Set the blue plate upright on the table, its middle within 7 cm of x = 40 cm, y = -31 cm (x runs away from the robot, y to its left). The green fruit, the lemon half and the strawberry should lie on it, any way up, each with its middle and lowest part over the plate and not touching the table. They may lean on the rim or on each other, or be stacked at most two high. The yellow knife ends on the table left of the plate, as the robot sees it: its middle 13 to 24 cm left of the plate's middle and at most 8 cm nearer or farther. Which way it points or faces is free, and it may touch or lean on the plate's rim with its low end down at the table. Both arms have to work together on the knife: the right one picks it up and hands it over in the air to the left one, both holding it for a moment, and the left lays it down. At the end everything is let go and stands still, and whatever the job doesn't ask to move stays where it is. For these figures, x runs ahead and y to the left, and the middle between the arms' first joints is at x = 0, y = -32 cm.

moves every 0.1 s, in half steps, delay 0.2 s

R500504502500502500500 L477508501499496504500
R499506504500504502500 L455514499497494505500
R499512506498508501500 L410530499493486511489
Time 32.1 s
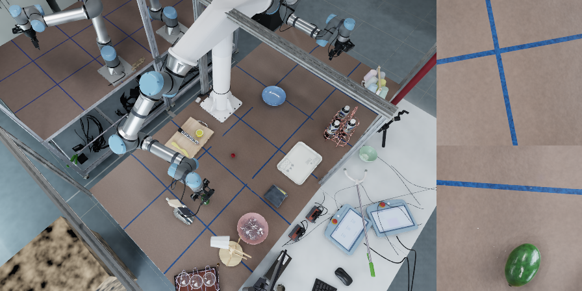C563 R471929387509599509437512424087 L725921657499600493418495442088

R498516510497510503500 L373540498490482516489
R497520512497512503500 L340552499487478520482
R498524516497514505500 L318558497485474521482
R498528518495518505500 L305560498482472522481
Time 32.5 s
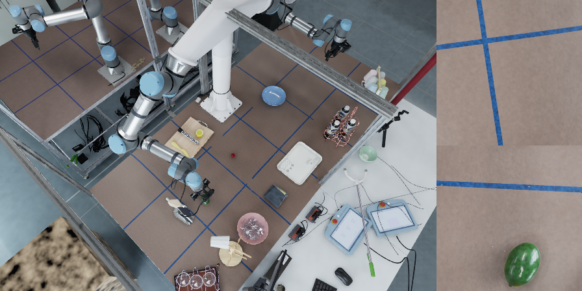C563 R471930388508599508434511426087 L715925657495599490422490438082

R497532522494520507500 L299562499482470522486
R496534524494522507500 L295562498480470524482
R496536524494524507500 L294560500480470524485
R496536524494524507495 L292560499480470524481
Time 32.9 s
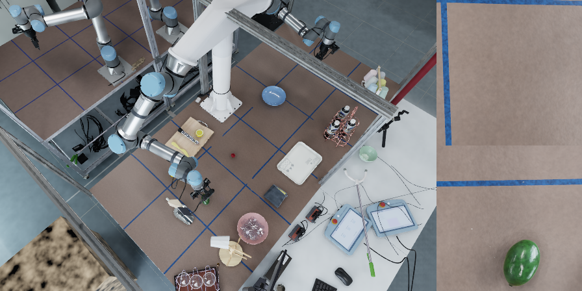C563 R470934390506600505428508431087 L692933657488598482431479431066

R496536524494522507495 L292560501478470523484
R497534522496520507494 L294562502478470522482
R497532520496520507490 L294560502476470521485
R496528518497518505500 L294560502476468521482
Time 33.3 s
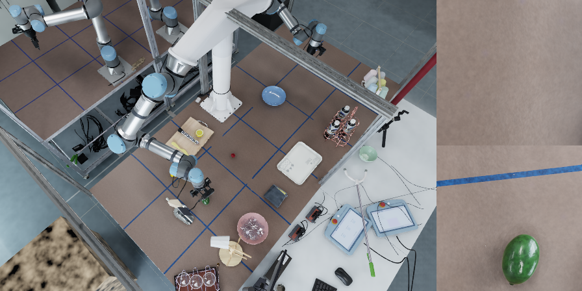C563 R470939393503600502421504438083 L664942656482594471444466425048

R496524516497516505500 L294556500474468523485
R497520514497514503500 L309550499474470521484
R497518512497512503500 L323544499477472519487
R500514510497508503500 L358532499480476516489
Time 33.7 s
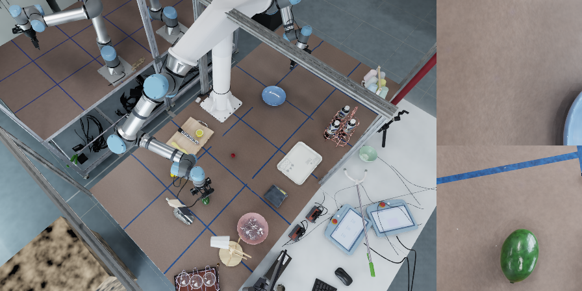C563 R469942395501600501417502444077 L643949656480590461454457423036

R500512508500506502500 L387522498485480513492
R501508506 L426512499489486510495
R499504504 L455506499492492506500
L475502500495496503500
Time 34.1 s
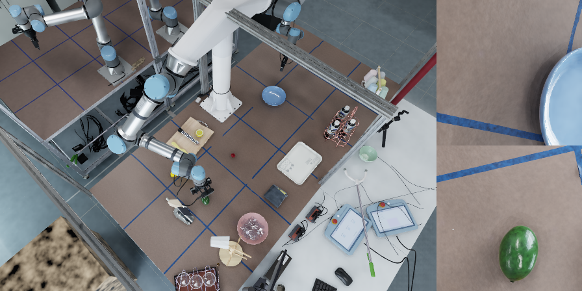C563 R469943396500600500415500447077 L626954656479585452465448422025

L488500499
L496500501
hold
hold
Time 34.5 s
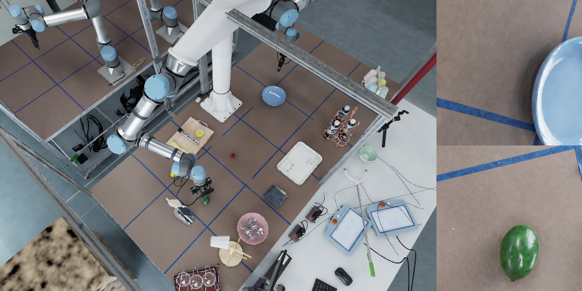C563 R469944396500600500415500447077 L623954656479584450466446423024

hold
hold
hold
R500514508500506500500 L504514482
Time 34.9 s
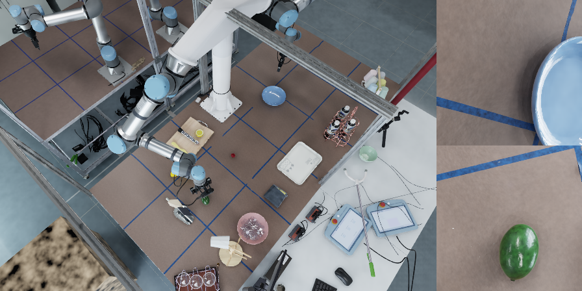C563 R469944396500600501415501447077 L623954656479584450466446423024

R498528516500512500500 L506528465
R497548528498520501500 L511556431
R495564536498526501500 L514578400
R495564536498526501500 L510592391
R496558534500522500500 L506600388
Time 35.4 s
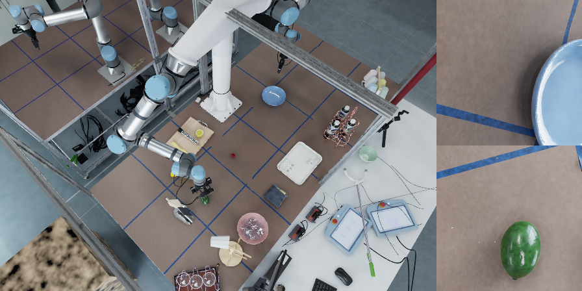C563 R469949399500600500412500453077 L624960650479584451466446423024

R496540524500516500500 L500590405
R498526516500510500500 L495578425
R498514508 L494554449
R499508504 L495534468
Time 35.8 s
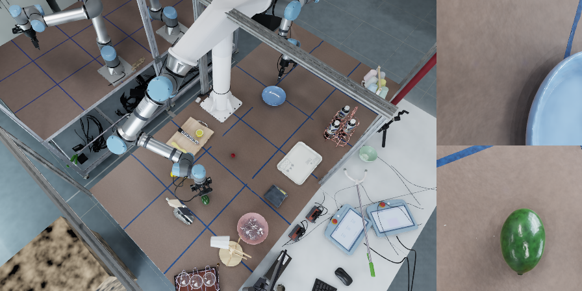C563 R469954402500600500409500460077 L625969640479584450466446423024

L496518483
L498510489
L499504494
L499502496
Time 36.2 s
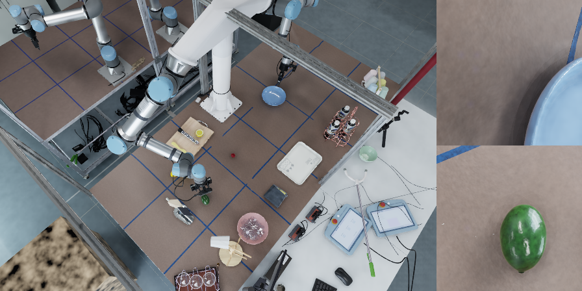C563 R469955403500600500408500461077 L624973636479584450466446423024

hold
hold
hold
hold
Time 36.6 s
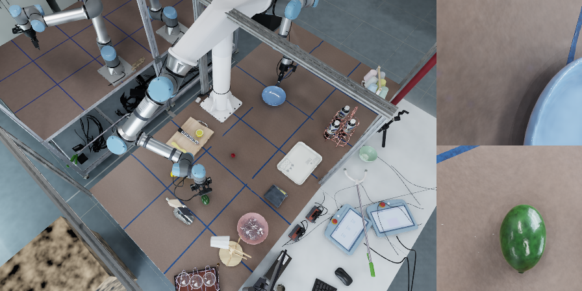C563 R468955403500600500408500461077 L624974635479584450466446423024

hold
R509514478 L496516491
R517528457500502500500 L493532480
R529560429 L490542475
R538590410500504498500 L488544472
R534612420 L491536479
R528628437 L493526486
R518614461 L496516493502500500492
